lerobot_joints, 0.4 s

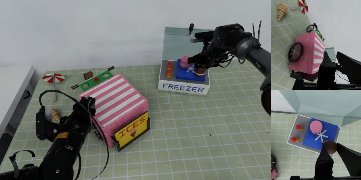R joints 8 129 -115 -3 54 2, 554 -237 123, 43 5 -90, 11 -99 -1, 39. L joints -52 73 -26 -74 -48 -25, 309 157 210, 95 -9 -32, 27 -36 89, 32. Camera 17 9 606, 66 3 -75, 0 -100 -5
{"right_j1.pos": 8.2, "right_j2.pos": 128.6, "right_j3.pos": -114.8, "right_j4.pos": -2.9, "right_j5.pos": 53.7, "right_j6.pos": 2.4, "right_grip.pos": 39, "left_j1.pos": -52.4, "left_j2.pos": 73.2, "left_j3.pos": -26.2, "left_j4.pos": -74.2, "left_j5.pos": -47.8, "left_j6.pos": -25.3, "left_grip.pos": 32}

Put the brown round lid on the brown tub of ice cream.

{"right_j1.pos": 8.3, "right_j2.pos": 128.5, "right_j3.pos": -115.1, "right_j4.pos": -2.9, "right_j5.pos": 54.1, "right_j6.pos": 2.5, "right_grip.pos": 55, "left_j1.pos": -52.4, "left_j2.pos": 73.2, "left_j3.pos": -26.2, "left_j4.pos": -74.2, "left_j5.pos": -47.8, "left_j6.pos": -25.3, "left_grip.pos": 32}
